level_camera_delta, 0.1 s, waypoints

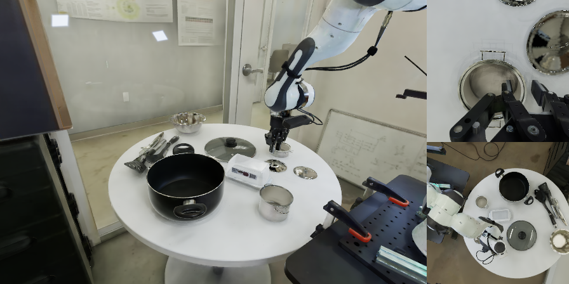R 289 467 869, 1 100 -3, -84 -1 -54, 35. Camera 502, 1 45 89, 100 -3 0

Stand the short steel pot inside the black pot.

R499505506502500500499
